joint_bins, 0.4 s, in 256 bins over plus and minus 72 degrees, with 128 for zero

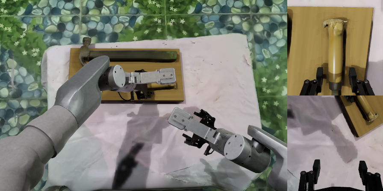R joints 17 60 -62 -115 27 42 5, 329 -161 159, 38 33 -86, 86 -47 20, 60. L joints -46 0 80 -30 -9 13 -36, 477 -43 41, 17 -44 -88, -99 -9 -14, 39. Camera 164 -23 1180, 24 0 -97, -1 -100 0

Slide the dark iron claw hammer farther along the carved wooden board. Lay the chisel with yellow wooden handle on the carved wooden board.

128 128 128 128 128 128 128 220 130 155 125 82 125 148 128 221
